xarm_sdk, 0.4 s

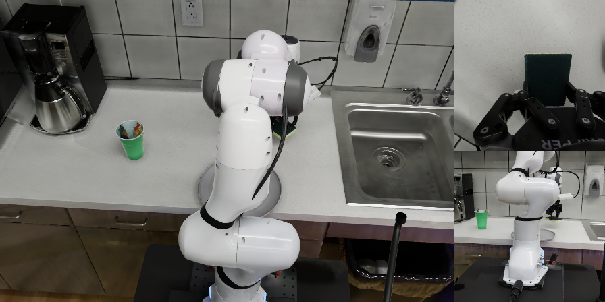R 616 -89 64, 1 -1 -100, -75 66 -1, 64. Camera -498 -28 1121, 68 7 -73, 10 -100 0
arm.set_servo_cartesian([615.6, -88.8, 63.5, -179.3, 0.0, -131.2])
arm.set_gripper_position(617)

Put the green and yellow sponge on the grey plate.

arm.set_servo_cartesian([546.9, -60.7, 67.4, -179.8, -0.6, -142.8])
arm.set_gripper_position(480)
